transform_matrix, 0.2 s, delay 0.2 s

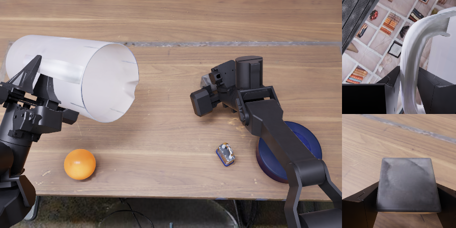R 588 -118 57, 67 34 -66, 44 -90 -2, 50. L 472 229 329, 90 -29 31, 13 -52 -85, 15. Camera 152 1 794, 43 0 -90, 0 -100 0
right matrix: 0.603 0.439 0.667 0.588 0.280 -0.898 0.338 -0.118 0.747 -0.017 -0.664 0.057; gripper: 0.050
left matrix: -0.410 0.128 0.903 0.472 -0.805 -0.515 -0.293 0.229 0.428 -0.847 0.314 0.329; gripper: 0.015

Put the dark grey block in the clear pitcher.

right matrix: 0.369 0.674 0.640 0.509 0.318 -0.738 0.594 0.009 0.873 -0.016 -0.487 0.226; gripper: 0.010
left matrix: -0.410 0.129 0.903 0.472 -0.805 -0.517 -0.292 0.229 0.429 -0.846 0.316 0.329; gripper: 0.000
